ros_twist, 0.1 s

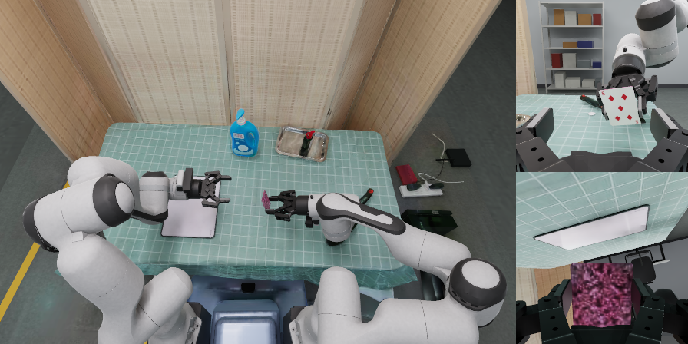R 405 -79 159, 14 92 -36, -95 23 19, 52. L 438 82 215, 4 -100 1, -100 -4 0, 85. Camera -86 -21 1189, 53 0 -85, 3 -100 2

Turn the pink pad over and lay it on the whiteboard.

right_twist: {linear: {x: 0.049, y: 0.065, z: 0.040}, angular: {x: 0.53, y: -0.37, z: 0.40}}
right_gripper: {position: 0.012}
left_twist: {linear: {x: 0.008, y: -0.114, z: 0.006}, angular: {x: 0.00, y: 0.00, z: 0.00}}
left_gripper: {position: 0.085}
